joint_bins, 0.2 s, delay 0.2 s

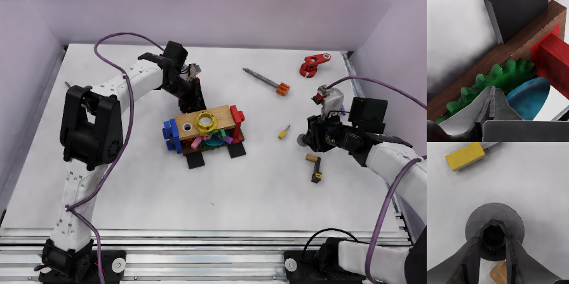R joints -9 81 43 -12 -23 -26, 338 -302 79, 64 30 -71, 43 -90 0, 18. L joints -22 142 119 -47 37 -32, 436 3 47, 3 -66 -75, 5 -75 66, 0. Camera -2 3 704, 46 -3 -89, 0 -100 3

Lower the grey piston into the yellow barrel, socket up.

132 127 127 128 132 133 0 129 134 140 116 128 133 0
